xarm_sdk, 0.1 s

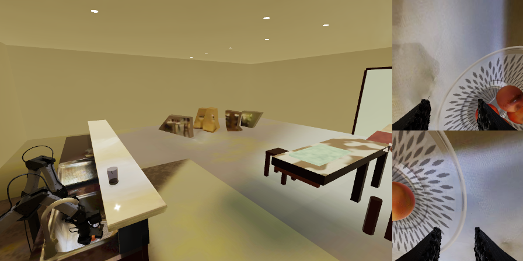R 420 -39 -114, -2 21 -98, 3 -98 -21, 30. L 300 154 -91, 31 12 -94, 94 11 32, 41. Camera 849 -1144 848, 23 94 -24, 97 -24 0
right.set_servo_cartesian([420.0, -39.3, -114.2, -167.9, 0.6, 2.0])
right.set_gripper_position(276)
left.set_servo_cartesian([299.7, 153.7, -91.0, 161.2, -4.5, 98.0])
left.set_gripper_position(375)

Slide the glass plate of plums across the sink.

right.set_servo_cartesian([420.7, -39.4, -114.6, -167.7, 0.4, 2.1])
right.set_gripper_position(268)
left.set_servo_cartesian([299.6, 153.8, -91.1, 161.2, -4.5, 98.0])
left.set_gripper_position(370)
